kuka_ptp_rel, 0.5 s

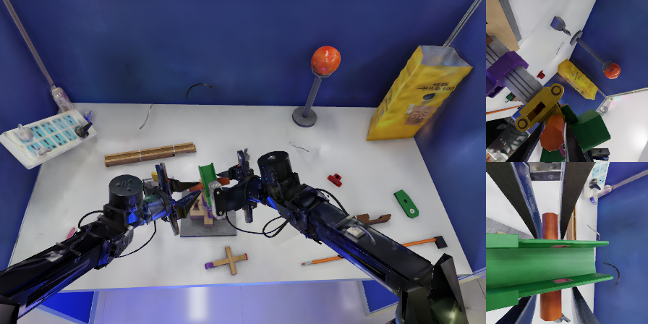R joints 32 91 63 -7 -19 -78, 378 -21 169, 48 67 -57, 67 15 73, 30. L joints -26 88 44 24 26 -119, 367 42 164, 56 -76 -34, 67 17 72, 16. Camera -2 9 853, 54 -10 -84, -6 -99 8

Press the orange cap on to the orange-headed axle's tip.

R: PTP_REL {A1 -0.02, A2 -0.16, A3 0.02, A4 -0.15, A5 0.00, A6 -0.26}
R: GRIP(31.1)
L: PTP_REL {A1 -0.27, A2 0.00, A3 0.27, A4 0.07, A5 0.41, A6 -0.26}
L: GRIP(28.0)
